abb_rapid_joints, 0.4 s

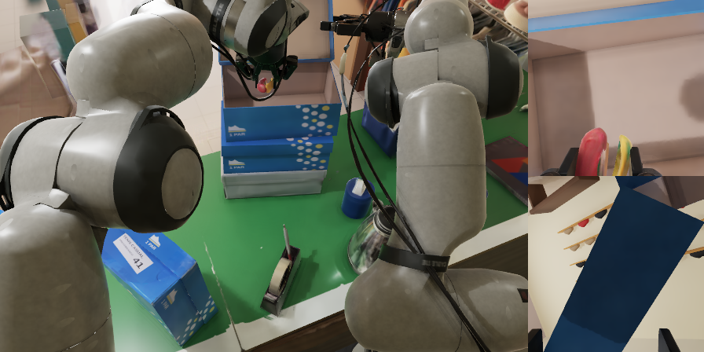R joints -21 51 -24 -72 103 82 79, 760 -458 432, 59 80 -6, -75 57 34, 83. L joints -23 35 -22 -75 22 123 -25, 629 -241 392, 27 -9 -96, -42 -90 -3, 39. Camera -97 58 1003, 58 -24 -78, -38 -93 0
T_ROB_R: MoveAbsJ [-21.2,51.2,-24.0,-72.1,103.4,81.8,79.4], vmax, fine, tool0;
T_ROB_R: g_MoveTo 83.0;
T_ROB_L: MoveAbsJ [-22.7,35.5,-22.2,-75.4,22.0,122.9,-24.6], vmax, fine, tool0;
T_ROB_L: g_MoveTo 39.3;

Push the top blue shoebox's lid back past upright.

T_ROB_R: MoveAbsJ [-21.7,53.0,-23.1,-69.8,104.5,83.8,86.9], vmax, fine, tool0;
T_ROB_R: g_MoveTo 82.4;
T_ROB_L: MoveAbsJ [-23.7,47.7,-22.6,-63.5,22.5,123.0,-19.1], vmax, fine, tool0;
T_ROB_L: g_MoveTo 0.1;
